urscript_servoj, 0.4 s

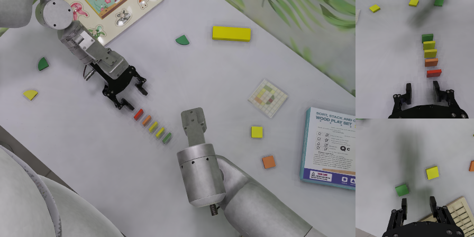R joints 68 37 -101 -119 139 56 -79, 258 -111 73, 7 -11 -99, 80 -58 12, 41. L joints -56 60 105 -83 -40 -19 -40, 315 156 23, -1 -78 -63, -100 2 0, 39. Camera 166 -95 1004, 17 14 -98, 63 -77 0
servoj([1.1875, 0.6508, -1.7593, -2.0826, 2.4189, 0.9778, -1.3771]) # right
rq_move(108) # right
servoj([-0.9859, 1.0394, 1.8282, -1.4564, -0.6925, -0.3284, -0.6965]) # left
rq_move(112) # left

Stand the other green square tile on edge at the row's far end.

servoj([1.3082, 0.4946, -1.9069, -1.9739, 2.5282, 1.0088, -1.3192]) # right
rq_move(111) # right
